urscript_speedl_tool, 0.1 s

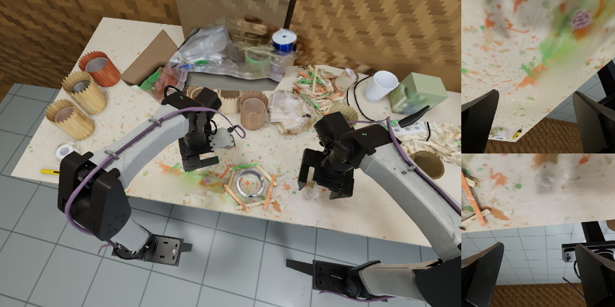R 250 630 154, 0 100 0, 95 -1 -31, 86. L -131 645 266, 0 100 0, 23 0 -97, 87. Camera 747, 0 92 39, 100 0 0

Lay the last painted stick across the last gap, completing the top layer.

speedl(in_tool([0.000, 0.000, 0.000, 0.00, 0.00, 0.00]), a=5) # right
rq_move(1) # right
speedl(in_tool([-0.032, -0.004, -0.007, 0.00, 0.00, 0.00]), a=5) # left
rq_move(0) # left
